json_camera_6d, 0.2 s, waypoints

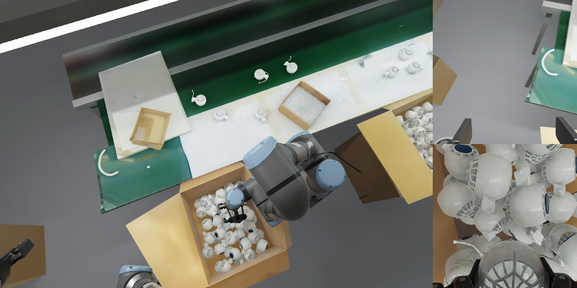R 78 319 1392, 1 31 95, -97 25 -8, 63. L -589 310 776, -28 -11 95, 81 -56 17, 87. Camera 1379, 0 -31 -95
{"right": {"position": [0.078, 0.319, 1.392], "rotation": [0.260, 0.916, -0.304, -0.965, 0.249, -0.077], "gripper": 0.063}, "left": {"position": [-0.589, 0.310, 0.776], "rotation": [-0.516, -0.821, -0.244, 0.810, -0.560, 0.174], "gripper": 0.087}}

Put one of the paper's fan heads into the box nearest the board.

{"right": {"position": [0.101, 0.342, 1.439], "rotation": [0.258, 0.917, -0.304, -0.966, 0.248, -0.074], "gripper": 0.023}, "left": {"position": [-0.589, 0.310, 0.776], "rotation": [-0.516, -0.821, -0.244, 0.810, -0.560, 0.174], "gripper": 0.087}}
